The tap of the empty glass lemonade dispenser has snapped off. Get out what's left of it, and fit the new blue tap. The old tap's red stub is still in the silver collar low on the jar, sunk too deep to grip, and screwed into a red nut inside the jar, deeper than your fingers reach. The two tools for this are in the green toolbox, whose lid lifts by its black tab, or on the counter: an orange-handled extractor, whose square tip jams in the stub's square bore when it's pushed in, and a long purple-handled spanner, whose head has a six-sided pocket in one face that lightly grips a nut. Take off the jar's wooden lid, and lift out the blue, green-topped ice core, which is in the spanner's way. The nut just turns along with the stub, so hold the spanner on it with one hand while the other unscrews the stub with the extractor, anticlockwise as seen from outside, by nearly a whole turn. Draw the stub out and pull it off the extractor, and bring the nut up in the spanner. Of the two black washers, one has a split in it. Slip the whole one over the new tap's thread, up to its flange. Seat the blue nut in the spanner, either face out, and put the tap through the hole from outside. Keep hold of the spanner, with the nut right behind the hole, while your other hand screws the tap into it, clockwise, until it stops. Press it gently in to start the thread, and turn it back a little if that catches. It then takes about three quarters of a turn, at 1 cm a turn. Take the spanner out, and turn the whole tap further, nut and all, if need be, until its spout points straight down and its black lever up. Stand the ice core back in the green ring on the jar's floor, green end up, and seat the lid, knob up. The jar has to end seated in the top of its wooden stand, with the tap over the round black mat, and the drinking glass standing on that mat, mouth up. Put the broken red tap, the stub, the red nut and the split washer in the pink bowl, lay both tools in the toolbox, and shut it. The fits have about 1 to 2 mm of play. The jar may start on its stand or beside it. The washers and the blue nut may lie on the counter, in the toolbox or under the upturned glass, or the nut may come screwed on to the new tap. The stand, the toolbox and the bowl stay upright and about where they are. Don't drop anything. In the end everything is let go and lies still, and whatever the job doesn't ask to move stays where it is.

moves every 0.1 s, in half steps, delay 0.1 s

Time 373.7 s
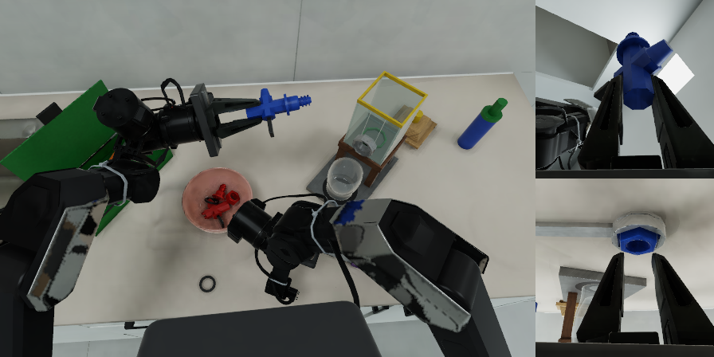C562 R515674308517589543406502534018 L498606335598483510480416551020

R417482450494450502533
R400494441492444501520
R394500436492440501500
R390504434492438499500
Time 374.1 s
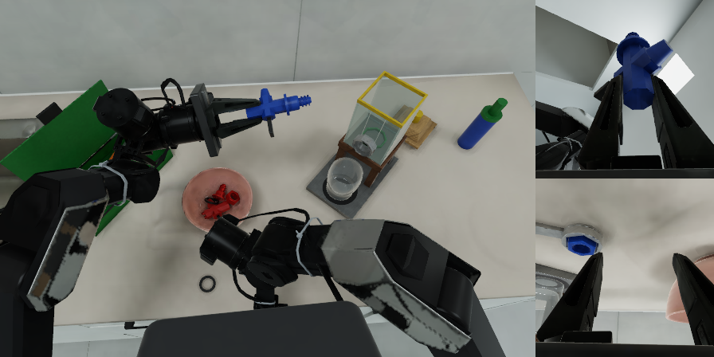C562 R496671297500591541400503494049 L498606335598483510480416551020

R391504432492438499500
R392504436490438501500
R394506436490438501500
R434504463496466502500
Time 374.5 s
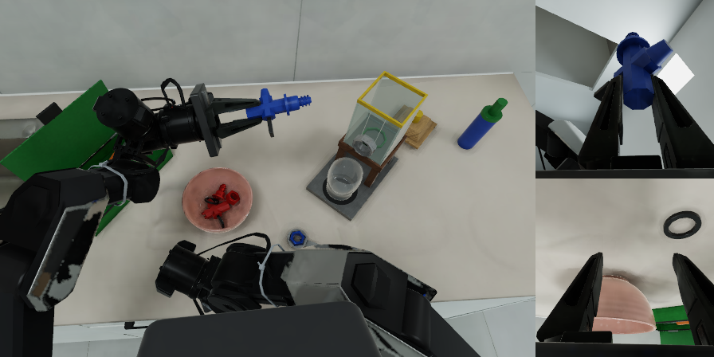C562 R475671285484594530413501451049 L498606335598483510480416551020

R475502486498490500500
hold
R500498504
hold
